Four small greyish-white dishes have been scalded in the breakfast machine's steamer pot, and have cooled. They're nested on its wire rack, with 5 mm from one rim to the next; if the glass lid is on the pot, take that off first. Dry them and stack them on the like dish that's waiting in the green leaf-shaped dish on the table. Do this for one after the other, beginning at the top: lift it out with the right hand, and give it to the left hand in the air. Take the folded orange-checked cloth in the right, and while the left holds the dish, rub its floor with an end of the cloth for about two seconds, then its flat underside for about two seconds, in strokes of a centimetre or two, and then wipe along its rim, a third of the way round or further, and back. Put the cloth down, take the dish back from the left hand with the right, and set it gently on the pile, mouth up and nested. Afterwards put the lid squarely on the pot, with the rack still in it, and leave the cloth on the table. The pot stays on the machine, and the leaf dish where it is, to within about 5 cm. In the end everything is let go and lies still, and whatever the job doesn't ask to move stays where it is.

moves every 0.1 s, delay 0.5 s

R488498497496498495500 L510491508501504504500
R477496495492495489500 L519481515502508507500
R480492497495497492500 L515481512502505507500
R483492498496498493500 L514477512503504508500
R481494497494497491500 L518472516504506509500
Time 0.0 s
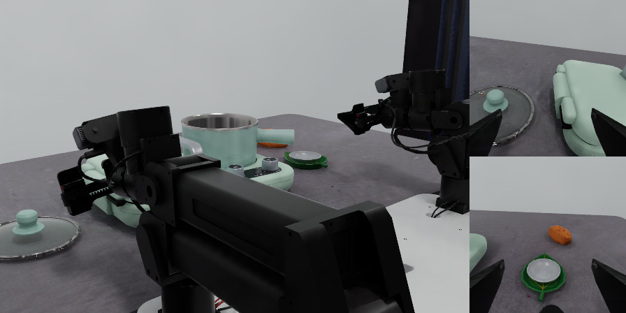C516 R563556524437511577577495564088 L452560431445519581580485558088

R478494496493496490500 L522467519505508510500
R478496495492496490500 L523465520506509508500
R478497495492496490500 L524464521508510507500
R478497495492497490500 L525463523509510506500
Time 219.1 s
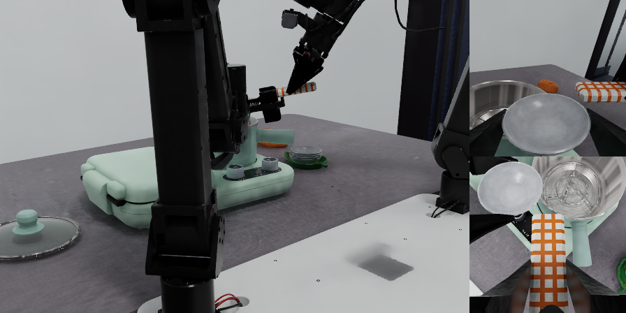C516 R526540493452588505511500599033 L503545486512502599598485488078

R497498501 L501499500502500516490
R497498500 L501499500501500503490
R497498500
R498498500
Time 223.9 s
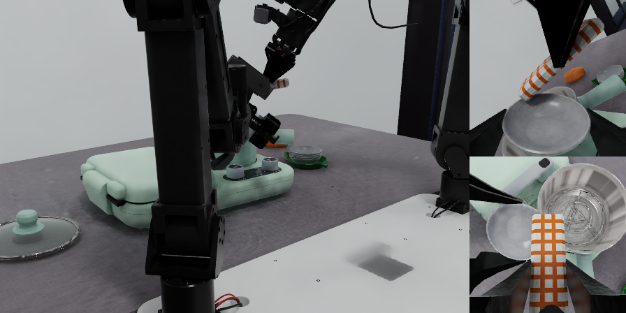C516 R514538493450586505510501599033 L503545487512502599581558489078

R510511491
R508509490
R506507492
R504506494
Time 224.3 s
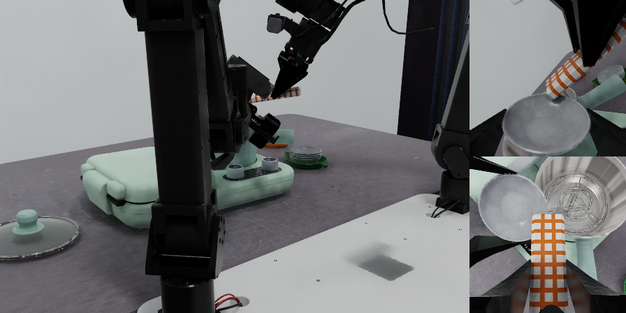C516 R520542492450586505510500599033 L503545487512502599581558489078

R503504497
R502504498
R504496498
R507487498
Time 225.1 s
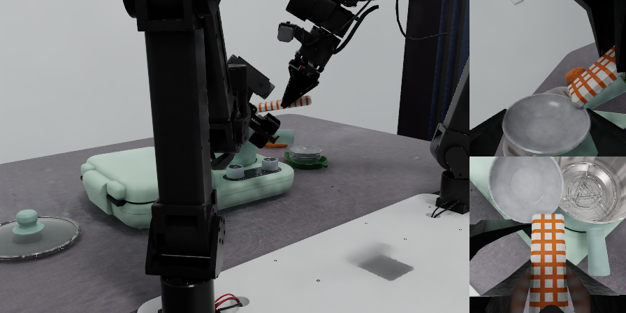C516 R524545488450587505510500599033 L503545487512501599581558489078

R502502500 L499502500
R502502500
R501501500
hold
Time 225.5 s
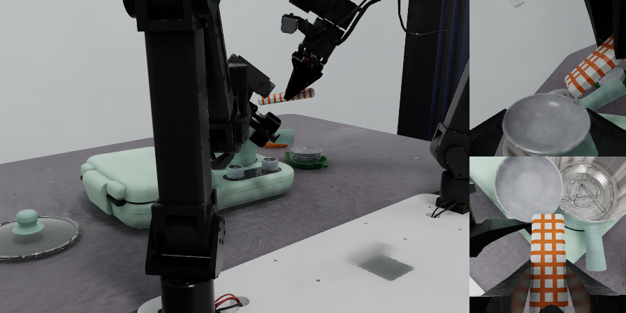C516 R525542488450587505510500600033 L504544486513500599581558489078

hold
R515499502
R530498505
R527499505
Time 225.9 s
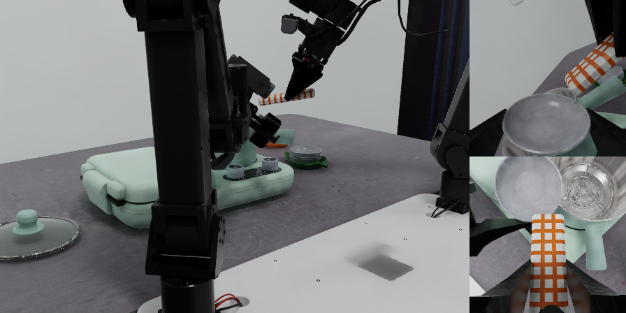C516 R525542488451587505510500599033 L504545486513501599581558489078

R526504505500500499490
R530507507500501500490
R535509509501502500490
R530514510501505502490
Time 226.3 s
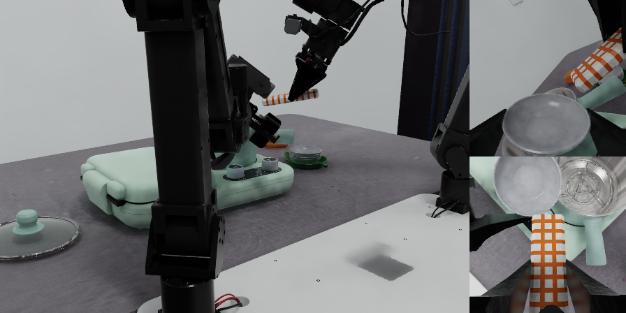C516 R529542488451587505511500599033 L504545486513501599581558489078

R525522512501507503490
R521524513501508504490
R515525514502510505490
R510528514503511506490
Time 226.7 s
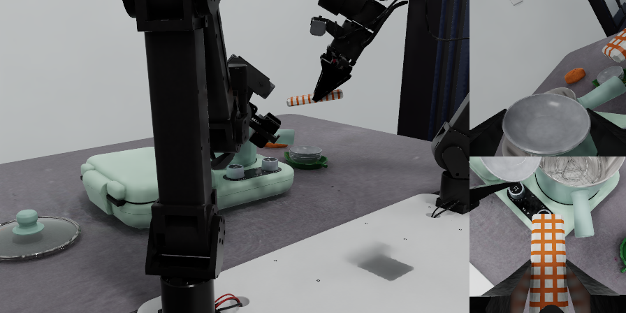C516 R541543491451587507514500599033 L503545486513501599581558489078

R508528515503512506490
R508527517503513506490 L500501500498500488490
R508528518503514506490 L500500500497500476490
R508527517503513506490 L500500500496500471490
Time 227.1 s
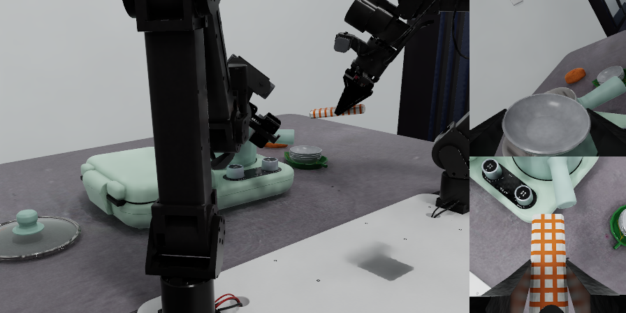C516 R552552496449585514525499597033 L503545486513501599581558489078

R507527516503512506490 L500500500496500467490
R507528515503511506490 L500500500496500464490
R505523513503509505490 L500500500497500469490
R502520510503507504490 L501499500498500482490
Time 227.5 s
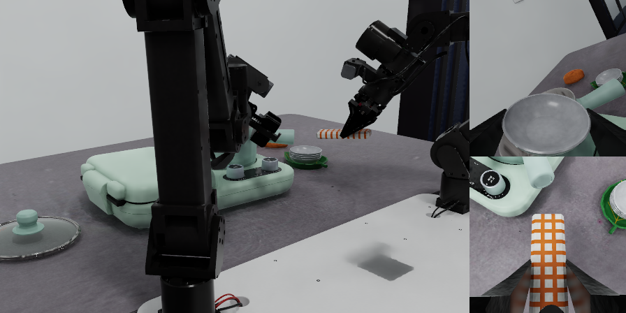C516 R556564500448582523539499592033 L503545486512502599586550488078

R500518508502505503490 L501499500500500493490
R500516507502504503490
R499509505502503503490
R499507504502502502490
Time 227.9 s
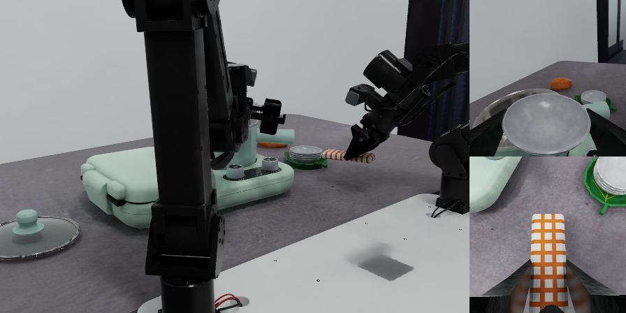C516 R560577505448579532553499585033 L503545486512502599599512488078

R499508504
R499508503
R499506503
R499504503
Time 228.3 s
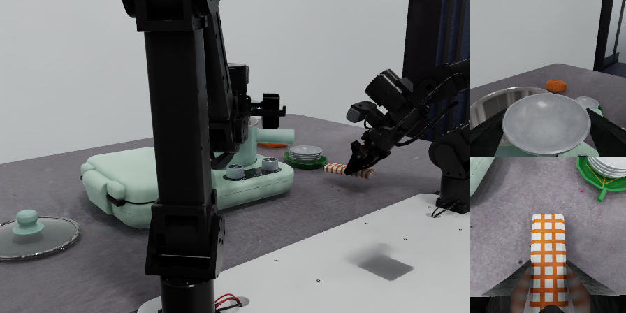C516 R561585507449578536558500582033 L503545486512502599599501488078

R499505502
R498505502
R498505502
R498501502
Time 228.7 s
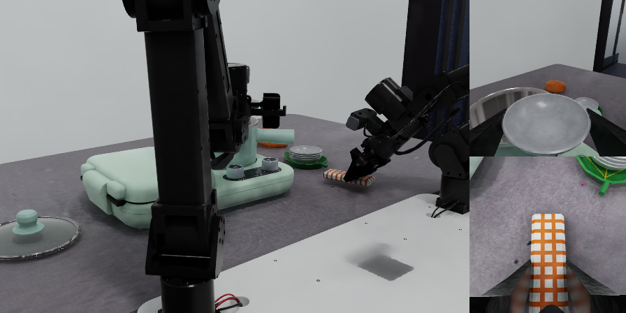C516 R561589507449577537558500581033 L503544486512501599599501488078

R499499502
hold
hold
hold
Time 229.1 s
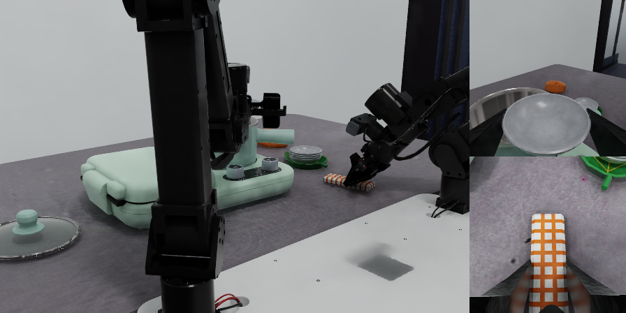C516 R561591507449577537559500581033 L504544486512501599599500488078

hold
R499499501501500501525
R500499501500500500525
R500500501500500500517
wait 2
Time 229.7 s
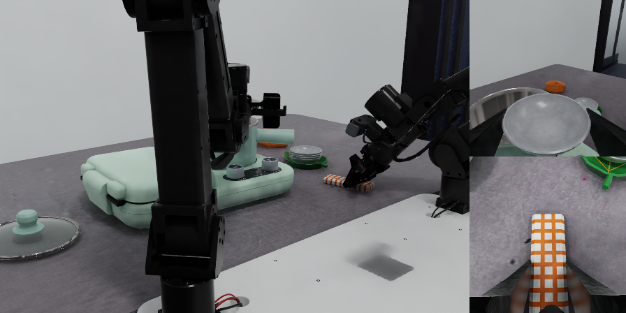C516 R561592508448577538559500581033 L504544486512501599599500488078

hold
hold
R498481499
R497463498500499499500
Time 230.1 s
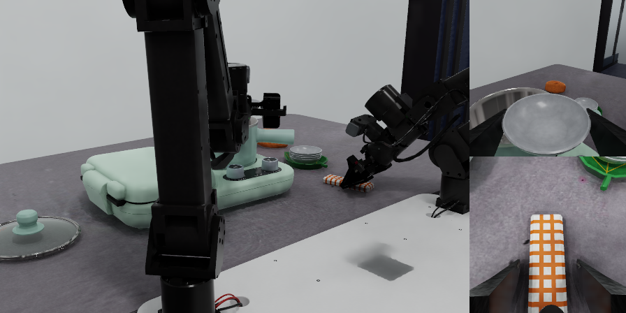C516 R561592508448576538559500581057 L504544486512501599599500488078

R490452494498496496530
R487452488496494493530
R479455484495491491516
R475459482495490489500
R472460481495489488500
R471459481495489488500
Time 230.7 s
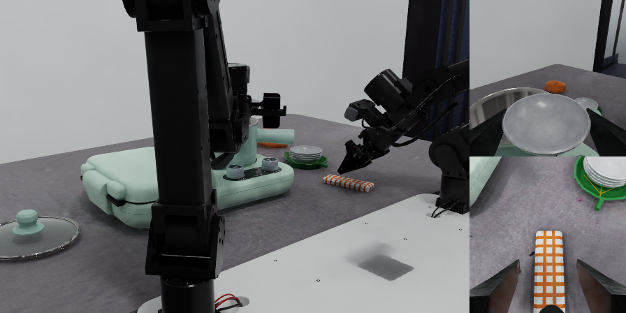C516 R558581508447576538557499582064 L504544486512501599599500488078

R471460481495489488500
R472461481495489488500
R471462479495488488500
R470463478495487487500
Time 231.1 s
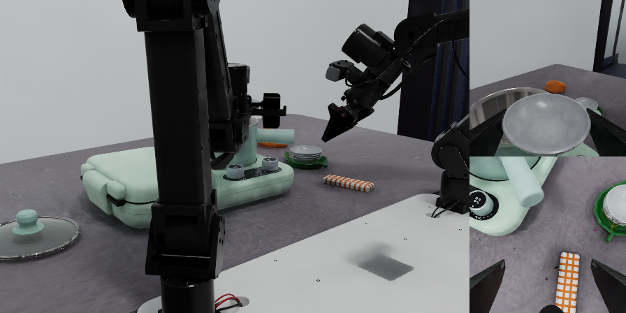C516 R548562502450582527545498589087 L504544486512501599599500488078

R471476481496490488500
R474489483498492489500
R476494485499494491500
R476498487499495492500
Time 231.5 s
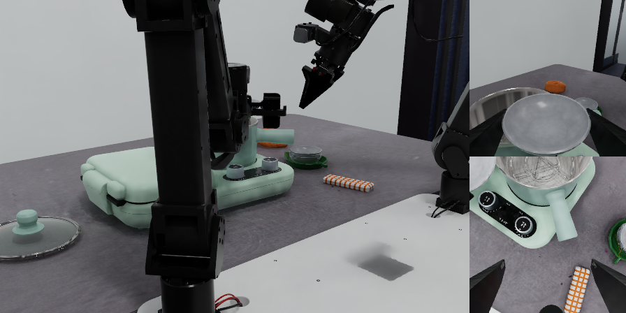C516 R534544496458589515530498595087 L504544486512501599599500488078

R479501490500496493500
R483504492500497494500
R491504495500498495500
R493504497501499496500
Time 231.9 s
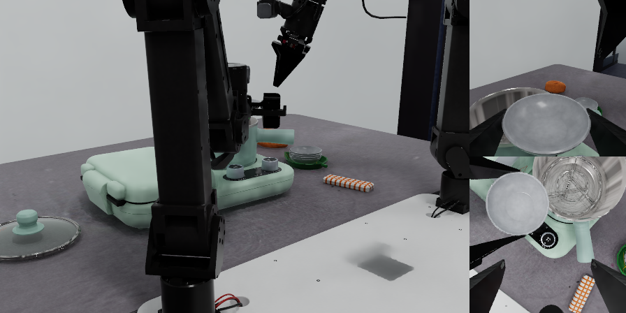C516 R520534489468594507518499598087 L504544486512501599599500488078

R492504497501499496500
R492505496501499497500
R495505497501499497500
R496504498500499497500
